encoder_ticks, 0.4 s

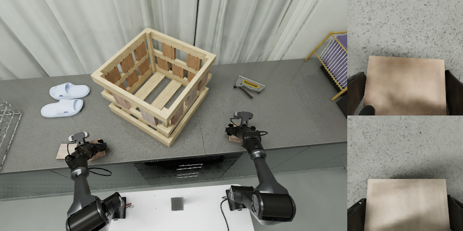R joints -9 67 -40 -7 31 14, 297 -339 53, 58 -15 -80, -23 -97 1, 77. L joints 26 68 -37 -15 29 18, 272 394 36, 58 16 -80, 26 -97 0, 77. Camera -88 1 882, 51 -2 -86, -7 -100 -2
1948,2813,1588,1967,2399,2203,77,2341,2821,1622,1872,2381,2249,77

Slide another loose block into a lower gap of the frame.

1927,2821,1520,2085,2459,2279,60,2365,2791,1577,1792,2440,2142,60
